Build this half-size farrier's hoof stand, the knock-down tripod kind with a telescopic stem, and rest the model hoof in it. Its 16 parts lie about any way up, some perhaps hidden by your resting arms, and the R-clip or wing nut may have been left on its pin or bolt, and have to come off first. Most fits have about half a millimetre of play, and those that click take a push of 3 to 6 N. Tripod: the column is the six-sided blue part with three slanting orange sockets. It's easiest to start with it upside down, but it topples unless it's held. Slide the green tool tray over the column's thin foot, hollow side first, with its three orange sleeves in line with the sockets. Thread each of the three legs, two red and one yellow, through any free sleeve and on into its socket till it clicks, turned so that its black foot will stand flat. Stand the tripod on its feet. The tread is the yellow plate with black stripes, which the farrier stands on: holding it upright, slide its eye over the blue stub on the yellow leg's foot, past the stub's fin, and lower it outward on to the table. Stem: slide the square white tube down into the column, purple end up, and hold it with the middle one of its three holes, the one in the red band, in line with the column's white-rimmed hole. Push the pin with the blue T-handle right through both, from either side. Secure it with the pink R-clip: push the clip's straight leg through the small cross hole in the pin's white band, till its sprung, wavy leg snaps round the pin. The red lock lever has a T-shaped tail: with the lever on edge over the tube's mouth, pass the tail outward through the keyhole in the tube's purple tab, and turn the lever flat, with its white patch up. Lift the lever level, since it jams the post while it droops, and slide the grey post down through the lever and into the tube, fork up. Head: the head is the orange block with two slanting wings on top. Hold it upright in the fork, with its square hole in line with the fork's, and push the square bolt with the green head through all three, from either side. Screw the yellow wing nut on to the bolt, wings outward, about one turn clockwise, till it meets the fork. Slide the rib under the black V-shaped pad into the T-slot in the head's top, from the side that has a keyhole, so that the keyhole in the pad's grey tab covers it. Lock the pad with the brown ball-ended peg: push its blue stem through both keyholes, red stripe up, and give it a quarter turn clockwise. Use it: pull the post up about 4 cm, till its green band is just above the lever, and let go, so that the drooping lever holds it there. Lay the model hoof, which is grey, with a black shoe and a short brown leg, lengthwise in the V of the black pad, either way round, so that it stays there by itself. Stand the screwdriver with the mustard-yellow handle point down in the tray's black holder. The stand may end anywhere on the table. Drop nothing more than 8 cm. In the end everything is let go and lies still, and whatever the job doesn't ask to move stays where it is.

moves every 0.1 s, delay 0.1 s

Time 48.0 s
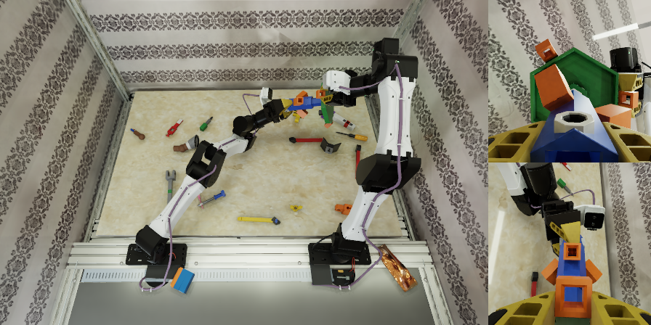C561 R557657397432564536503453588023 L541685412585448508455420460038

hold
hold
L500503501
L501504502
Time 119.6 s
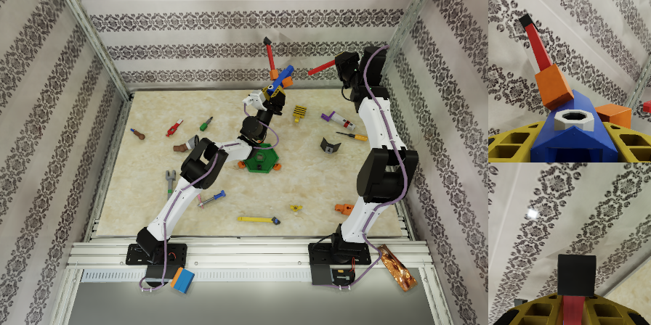C561 R577657437483529594546587481012 L527683432538457582568453444038

R499496499
R499497499
R500497499
R500496499
R500494499
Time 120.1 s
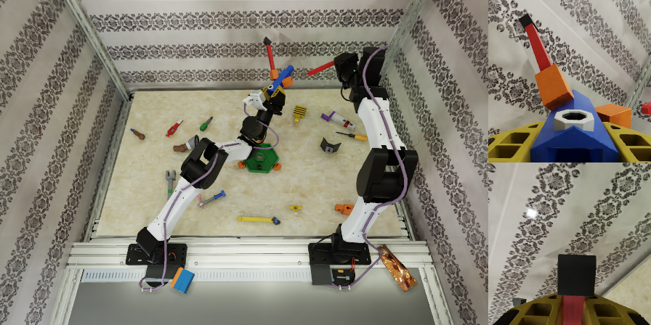C561 R576658437483530594546587481012 L527683432538457582568453444038

R500494499
R500494499
R500494499
R500494499
R500494499
R500495499
R500495499
R500495499
R500495499
R500496499
R500496499
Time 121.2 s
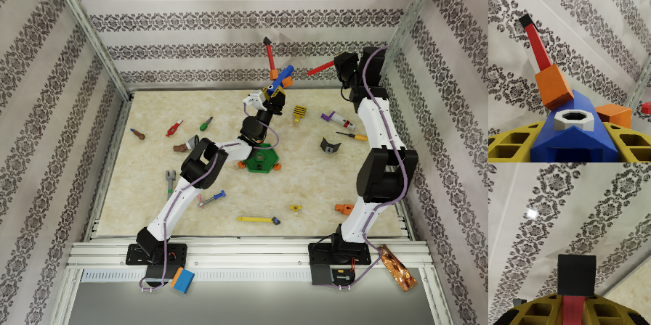C561 R576657437484529594546587481012 L527683432538457582568453444038

R500497499
R500497499
R500497499
R500498499
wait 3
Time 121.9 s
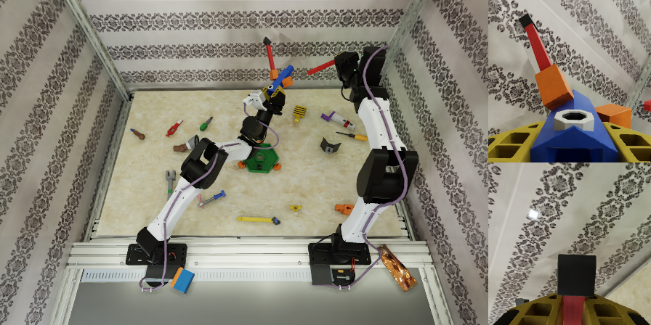C561 R576656437484528595546587482012 L527683432538457582568453444038

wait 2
R499501500
R498501500
R497502500
R496502500
R496502500
R496500499
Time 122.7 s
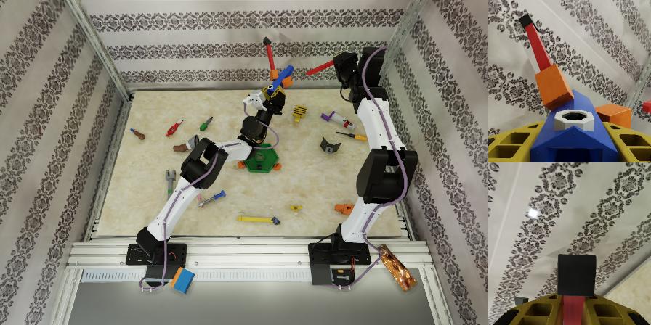C561 R576657437483529594546587482012 L527683432538457582568453444038

R496500499
R497499499
R498499500
hold
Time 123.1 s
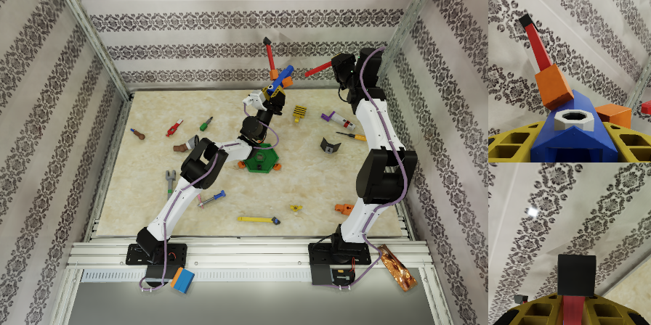C561 R574658437483529594546587482012 L527683432538457582568453444038

R500499500
hold
hold
hold
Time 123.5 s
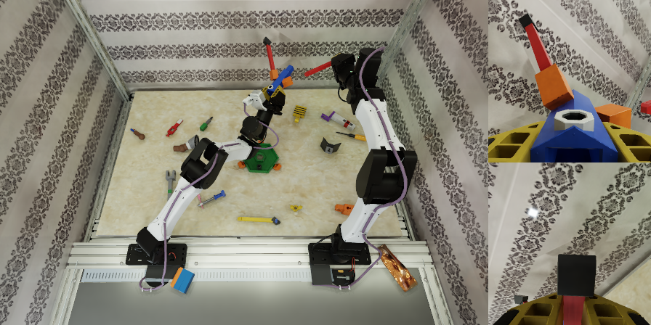C561 R574658437483529594546587482012 L527683432538457582568453444038

hold
hold
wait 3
R499500500500501500506
R499501500
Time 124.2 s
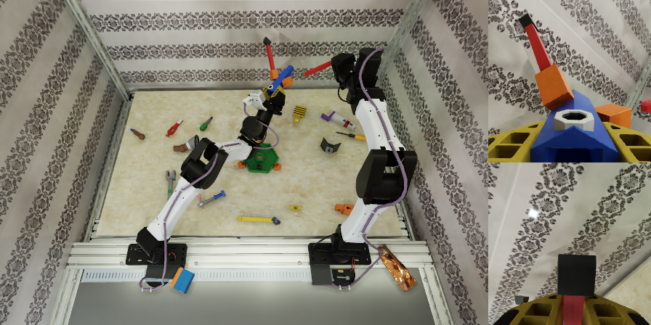C561 R574657437484528595546587482012 L527683432538457582568453444038

R498502500
R498502500
R497503500
R496503499
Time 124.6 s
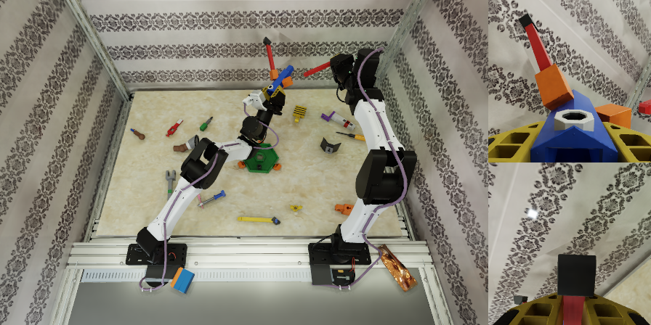C561 R573658437484529595546587481012 L527683432538457582568453444038

R495503499
R495502499
R495501500
R494502500
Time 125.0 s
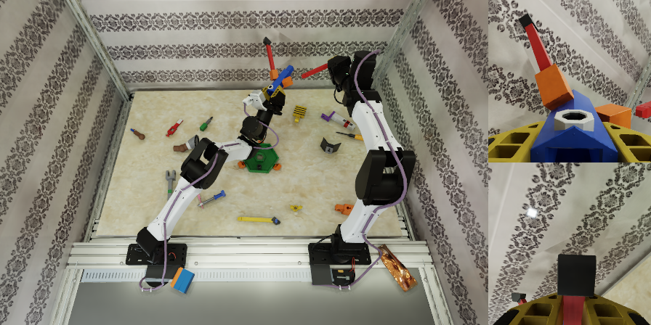C561 R571659436484529594546587481012 L527683432538457582568453444038

R494502500
R494503500
R495502500
R495502500
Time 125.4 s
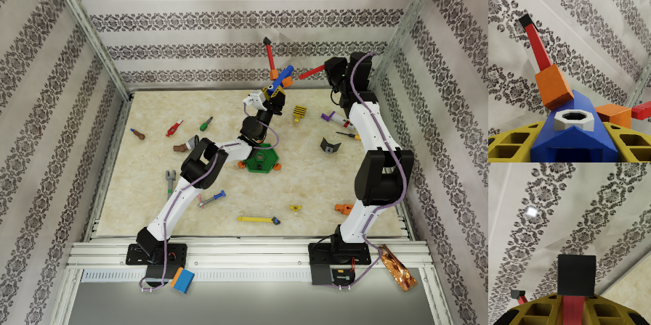C561 R569661436484529594546587481012 L527683432538457582568453444038

R494501500
R494502500
R493501500
R493501500
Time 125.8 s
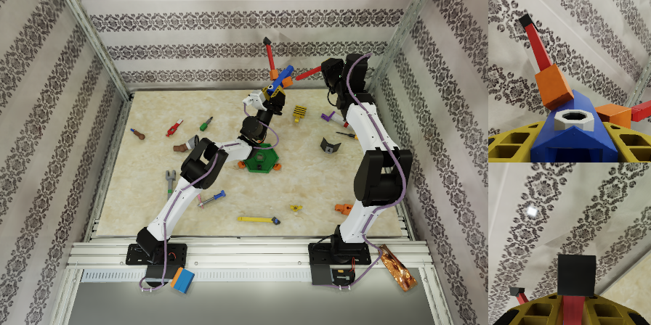C561 R567662436484529594546587481012 L527683432538457582568453444038

R496500500
R496501500
R497501500
R497501500
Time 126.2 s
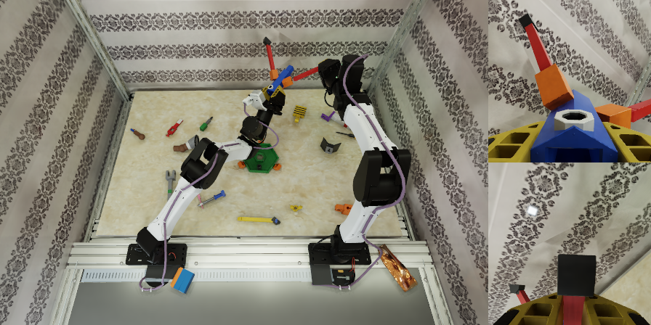C561 R565662436484529594546587482012 L527683432538457582568453444038

R497500500
hold
hold
hold
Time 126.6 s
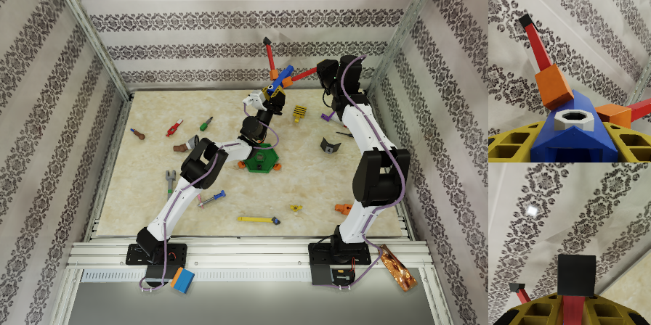C561 R563662436484529594546587482012 L527683432538457582568453444038

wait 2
R500500500
R499501500
R497501499
R496502499
R495502499
R496502500
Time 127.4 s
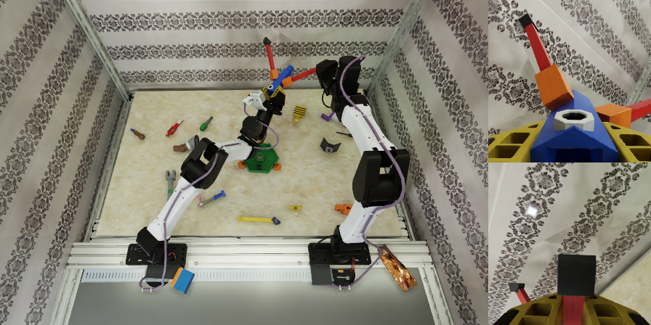C561 R563663436484528595546587481012 L527683432538457582568453444038

R496502500
R496503500
R494503500
R493504500
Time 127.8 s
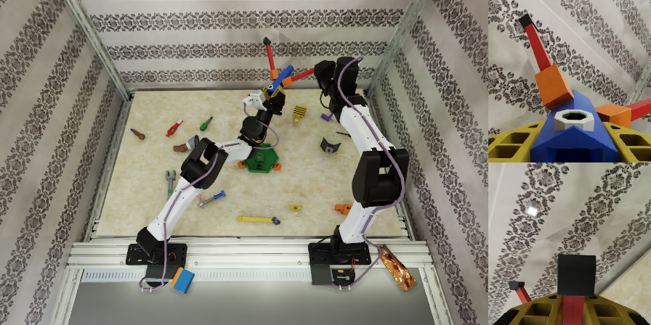C561 R562663436485528595546587482012 L527683432538457582568453444038

R491505499
R490506499 L500499499
R490506499 L501499499
R491505499 L502499498500501501490
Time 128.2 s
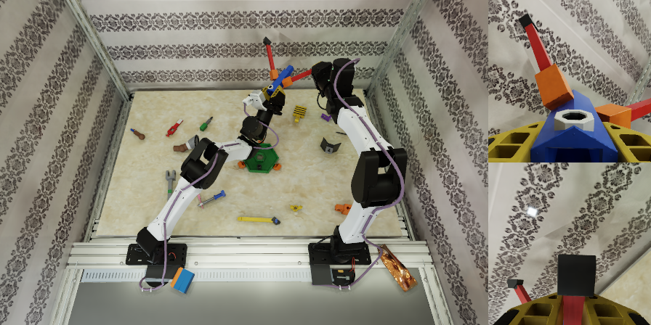C561 R560664436485528595546587482012 L527683432538457582568453444038

R491505499499498500500 L502498498
R491506499 L502498498
R489508499498497501500 L503498498501502501490
R488509499498497501500 L503497497
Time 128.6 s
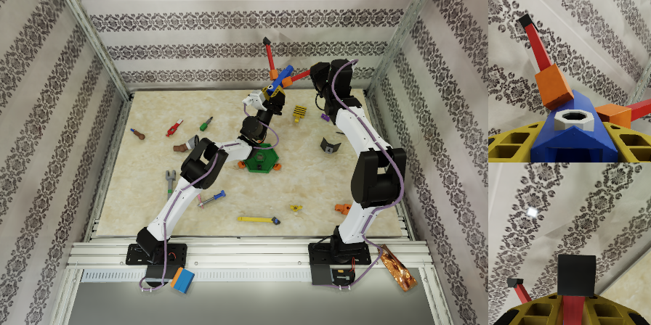C561 R559665435486527595546587482012 L527683432537457582569453444038

R487510499497497501500 L503497497
R488510499497497500500 L504497497
R488510499497496500500 L504497497
R489510499497496500500 L504497496
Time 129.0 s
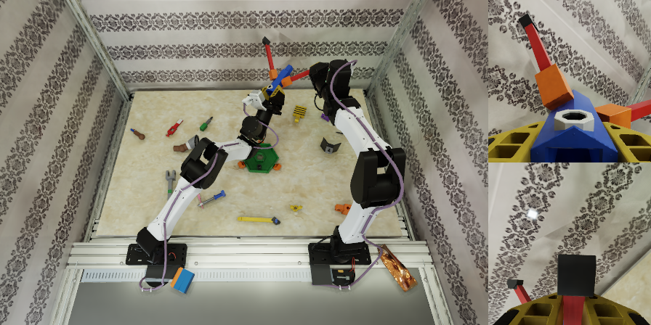C561 R558665435487527595546587482012 L526683432537457582569453445038

R489510499497496500500 L504497496
R489510499497496500500 L504497496
R489510499497496500500 L504498497
R489510499497496500500 L504498497
R489510499497496500500 L504498497
R490509499497496501500 L504498497
R490509499497496501500 L504498497
R490509499497496501500 L504498497
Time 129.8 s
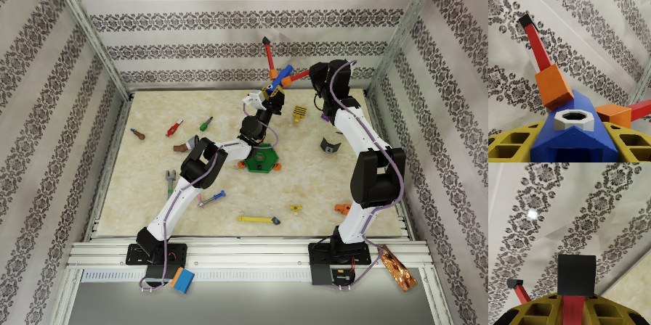C561 R558665435487527595546587481012 L526683432538457582569453444038

R491509499497496500500 L504498496
R491509499497497500500 L504498497
R492509499497497500500 L504498497
R492508499498497500500 L504498497
R493508499498497500500 L503498497
R493508499498497500500 L503498497
R493506500498497500500 L503497497
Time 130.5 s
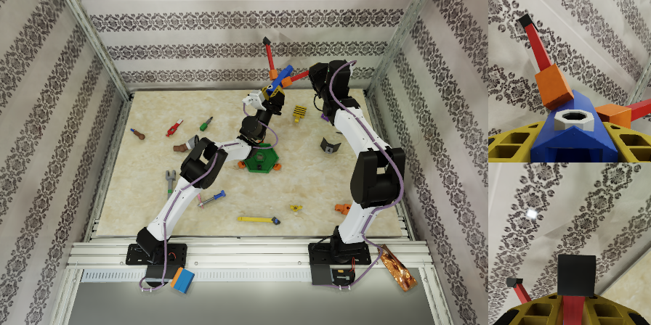C561 R558665435487528595546587481012 L526683432538457582568454444038

R494505500498497501500 L502496498
R497503501 L502497499
R500502501 L502498499
R501502501 L501498499
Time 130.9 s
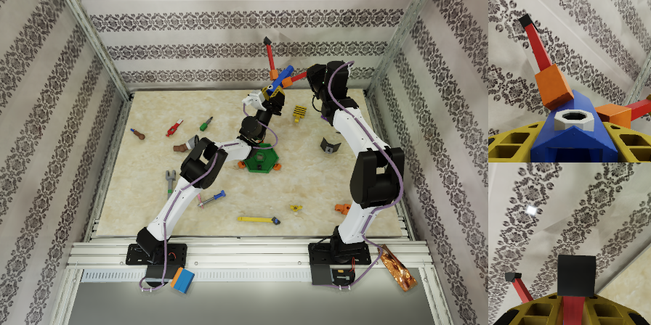C561 R556666435485528595546587481012 L527683432539457581568454443038

R500502501 L501498499
R500502501 L501498499
L501498499
L501498499
L501497499
L501497499
L501496499
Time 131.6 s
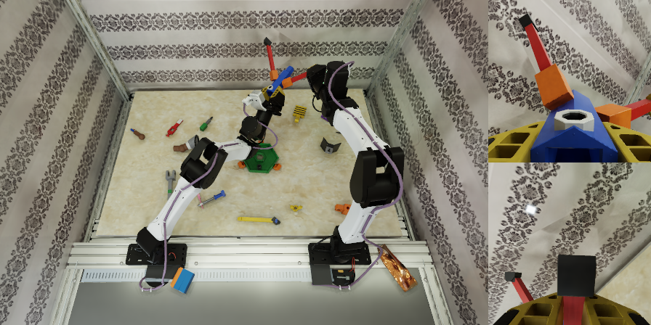C561 R556667435485529594546587481012 L527684432539457581568454443038

L501496499
L501496499
R500499500500500500531 L501496499
R500499500500500500531 L501496499
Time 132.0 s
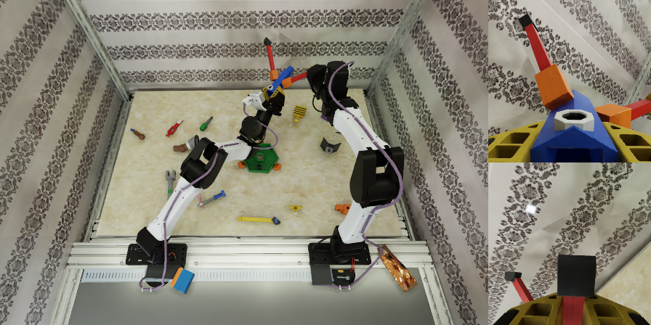C561 R555667435482530594546587481018 L527684431540458581568454443038

R509495502502505499519 L498495501
R528487507505512498500 L486494508501496497490
R530482508507513498500 L481495512501495497490
R527482507507512498500 L483495511501495497490
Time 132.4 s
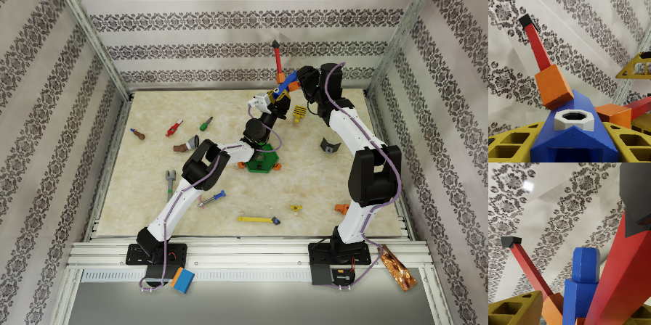C561 R548671433473535590546587481043 L532684428544459580567455440038

R526481503507511498500 L485495509501496497490
R524481498507510498500 L486495508501496497490
R521481485505509498500 L488495506501496497490
R519481472504507497500 L492495503501497497490
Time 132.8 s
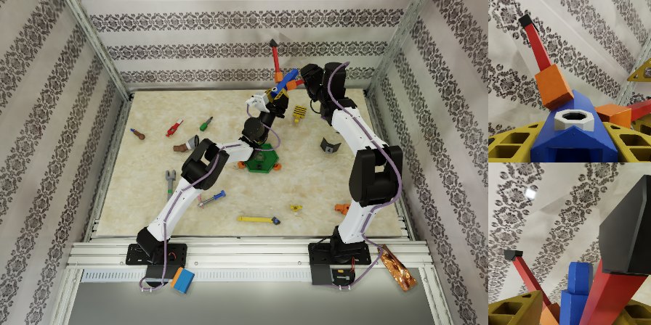C561 R552670434476532592545587481043 L530684430542458580568455441038

R516487458502503494507 L496495500501498497490
R513494452501500491507 L498495499501499497490
R505511445498493484500 L497495500501499497490
R497528440495487479500 L497496500500498498490
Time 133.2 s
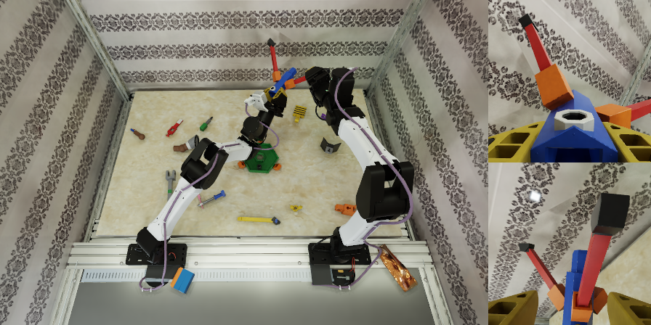C561 R554665423476529593548587485049 L529684431541458581568455442038

R490541434493481475500 L496497501
R485548430491477472500 L496499502
R483550427490475471500 L497498501
R482551425490474470500 L497498501
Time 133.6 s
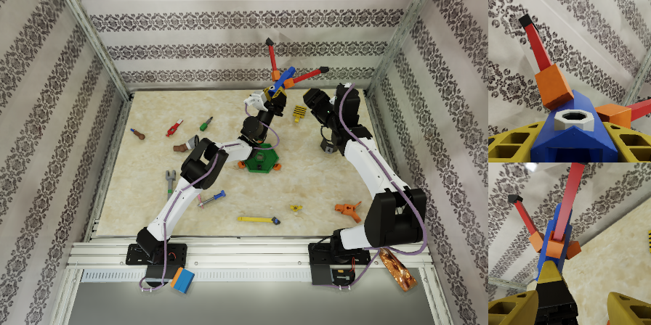C561 R552672404467537587565575492049 L528684431540458582568454443038

R480553423490473470500 L497499501
R481557421489472469500 L497499501
R483559421488472469500 L497498501
R485560420488473468500 L498498501
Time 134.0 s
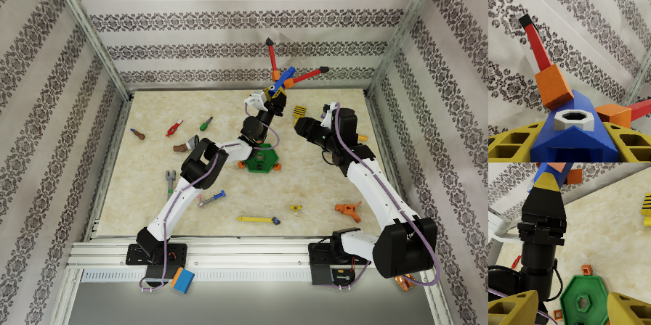C561 R544682384456550574582557509049 L528684431540458582568454443038

R487561419488473468500 L498499501
R491561419488474467500 L498499500
R497561421489476466500
R501561422489478465500
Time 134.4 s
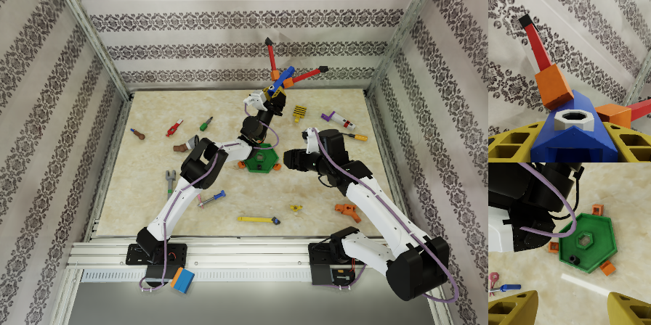C561 R534693361449565556586539534049 L528683431540458582569454443038

R504562423490478464500
R507561425491479464500
R511559430493481464500
R514555435494483465500
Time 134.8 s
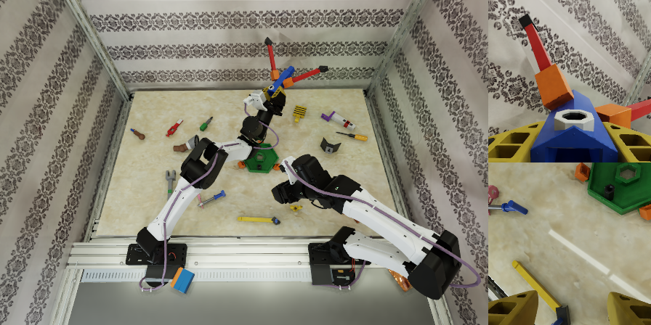C561 R525706336452581534578521558049 L528683431539458582569454443038

R519547449496488468500
R523542462498493471500
R528531480501500477500
R529523492502503482500
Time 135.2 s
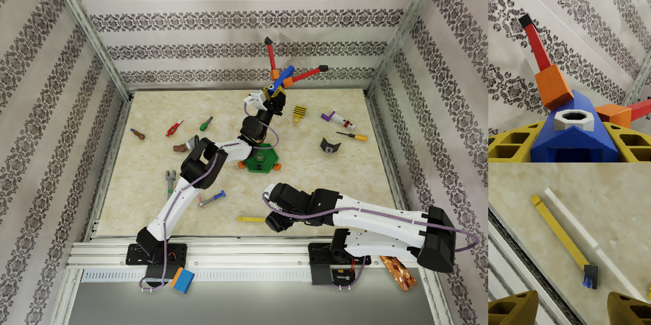C561 R521716318464591521567510574049 L528683431539457581568454443038

R530518500503505485500 L501503500
R529517501503504486500 L501503500
R528517501502503486500 L501503500
R528517500502503486500 L501503500
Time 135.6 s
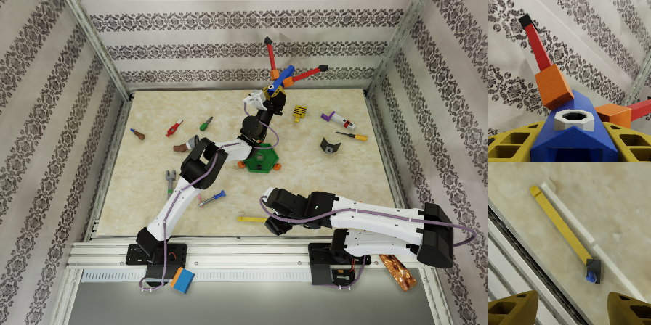C561 R521717317466592521568508573049 L527682431539457581568454443038

R528517500502502487500 L501503500
R525514500502502488500 L501503500
R518508500502501491500 L501503500
R510503500502501495500 L501503500
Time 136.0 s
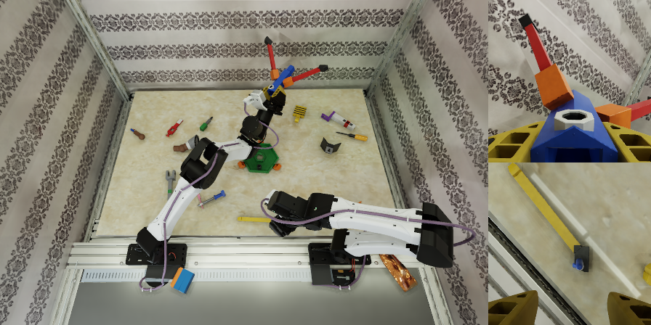C561 R526721317474594522569502572049 L527682431539457581568454443038

R505501500 L501503500
R503500500 L501503500
L501503500
L501502500
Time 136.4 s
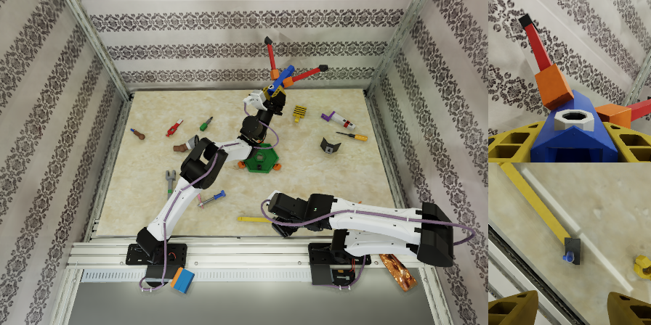C561 R528722317478595524570498572049 L527682431539457581568454443038

L501503500
L500502500
R497507502 L501502500
R496514503499499500500
R493520505
R487522508499498502500
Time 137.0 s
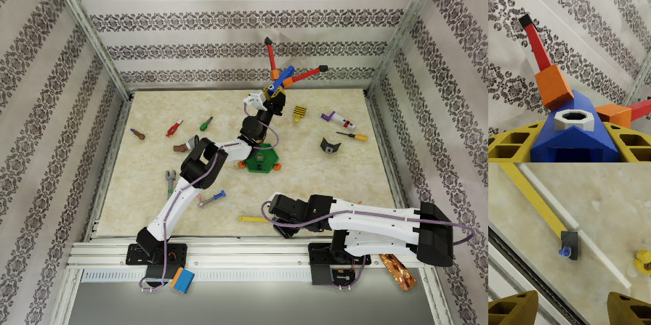C561 R530725317481595523570496572049 L527683431539457582568454443038

R484519509500498504500
R482516509500498505500
R480514507500497506500
R481513507500497506500
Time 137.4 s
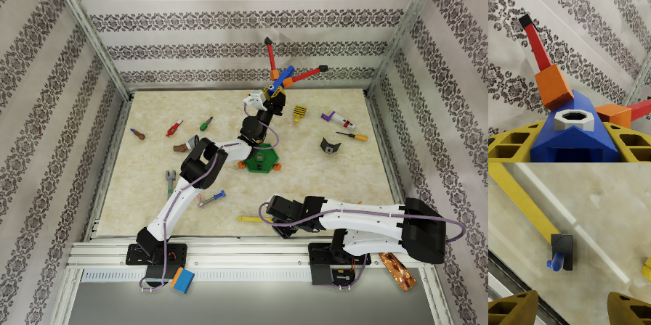C561 R530732318484596523571495571049 L527683431539457582568454443038

R482512506500497506500
R484507505500497506500
R484505504500497506500
R485505504499497505500
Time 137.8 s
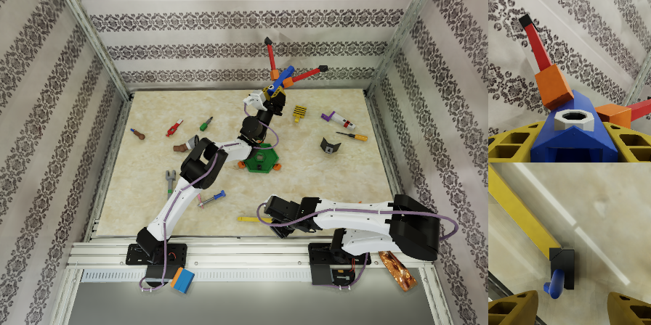C561 R528735320483596523571495571049 L527683431539457582568454443038

R486508504499497504500
R488508503499497504500
R488507502499497504500
R488506502499497505500
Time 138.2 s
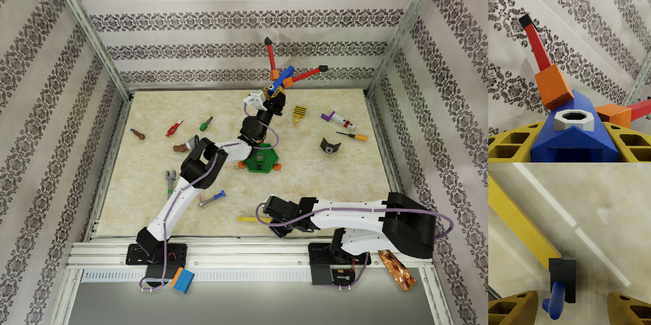C561 R527738320483596524571495571049 L527683431539457582568454443038

R488504502499497505500
R489503502499497504500
R489501501499497504500
R489501501499497504500
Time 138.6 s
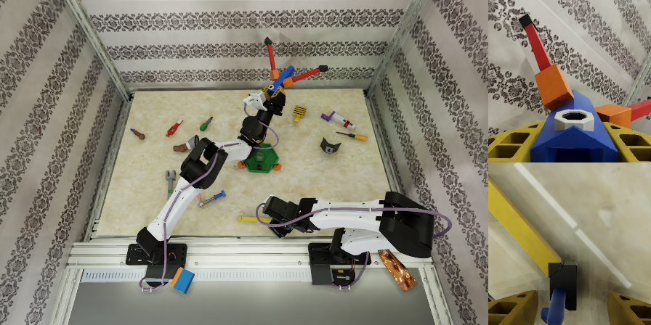C561 R527739321482596524571495571049 L527683431539457582568454443038

R490500501499497504500
R490500501499497504500
R492500501499498503500
R494500500
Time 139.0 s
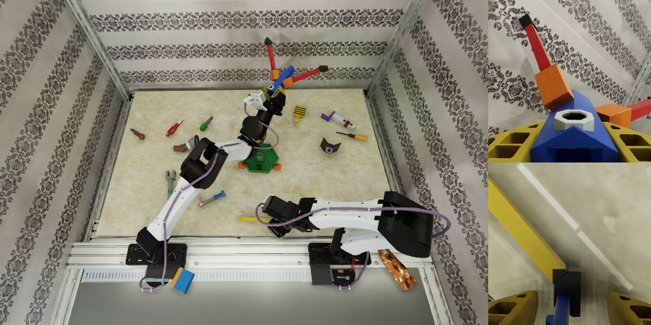C561 R526739321480595523570497571049 L528683431539458582568454443038

R496500500
R498499500
hold
hold
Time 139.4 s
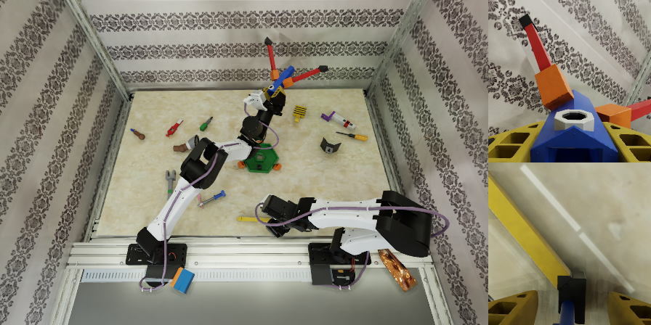C561 R525739321479595523569498572049 L528683431539458582568454443038

hold
R500499501500500500460
R500499501500500500460
R500499500500500500470
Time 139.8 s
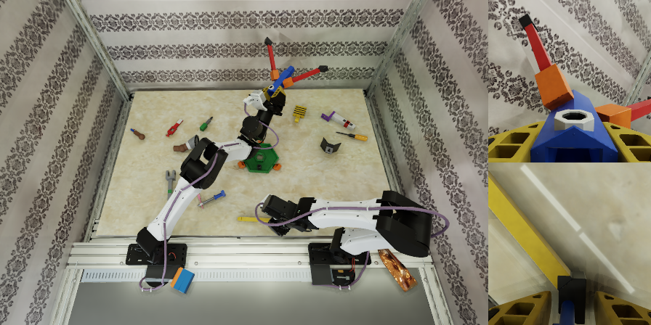C561 R525739321479595523569498572024 L528683431539458582568454443038

R500499500500500500484
R500499500500500500485
R500499500500500500485
R500492500
R500484500
R500477500
